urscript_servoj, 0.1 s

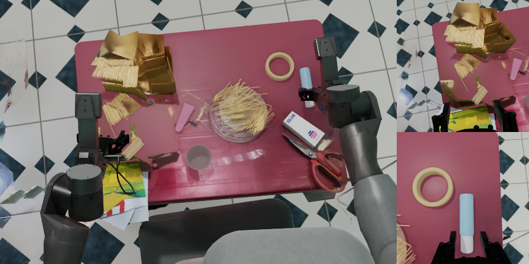R joints 5 13 -6 -75 17 53 -6, 452 -282 53, 42 -1 -91, -5 -100 -1, 37. L joints 17 31 12 -124 -50 60 33, 371 234 214, 57 -8 -82, -15 -99 -1, 70. Camera 104 65 1286, 22 -3 -97, -14 -99 0
servoj([0.0944, 0.2252, -0.1014, -1.3065, 0.2893, 0.9252, -0.1077]) # right
rq_move(119) # right
servoj([0.2990, 0.5366, 0.2028, -2.1636, -0.8786, 1.0459, 0.5735]) # left
rq_move(0) # left

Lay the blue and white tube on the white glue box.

servoj([0.1005, 0.2274, -0.1035, -1.2951, 0.2902, 0.9211, -0.1032]) # right
